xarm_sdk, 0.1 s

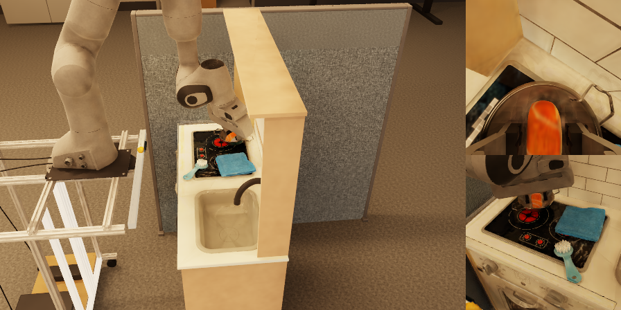R 454 84 33, 24 4 -97, 55 -83 10, 40. Camera 326 -1119 843, 8 80 -60, 99 -10 0
arm.set_servo_cartesian([453.6, 84.3, 33.0, 174.1, -12.9, 34.6])
arm.set_gripper_position(438)

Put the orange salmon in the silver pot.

arm.set_servo_cartesian([447.3, 82.8, 52.7, 174.2, -12.7, 34.5])
arm.set_gripper_position(455)
